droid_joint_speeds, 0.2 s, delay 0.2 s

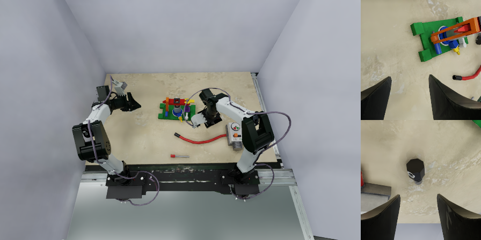R joints 27 102 73 -54 3 -90, 330 -187 81, 12 2 -99, 88 45 12, 52. L joints 13 94 61 -17 48 5, 390 265 138, 58 -62 -52, -38 -78 50, 53. Camera -163 8 966, 48 0 -88, -1 -100 -1

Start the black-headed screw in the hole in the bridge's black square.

[0.01, 0.07, -0.07, 0.11, 0.03, -0.02, 0.40, 0.01, -0.02, -0.02, 0.03, -0.03, -0.04, 0.39]
